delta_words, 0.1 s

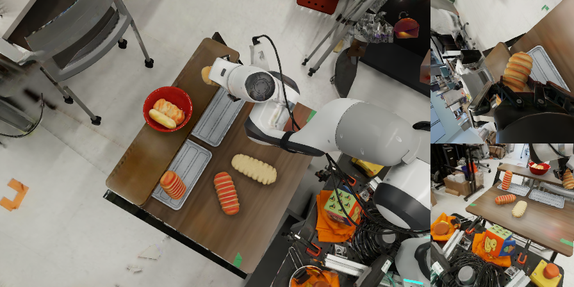R 25 1015 556, -23 82 53, 32 57 -75, 66. Camera 1204, 0 95 31, 100 0 0

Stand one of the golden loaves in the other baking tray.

R right 27 down 4 near 21 tipnear 4 cw 10 tipleft 9 close 40
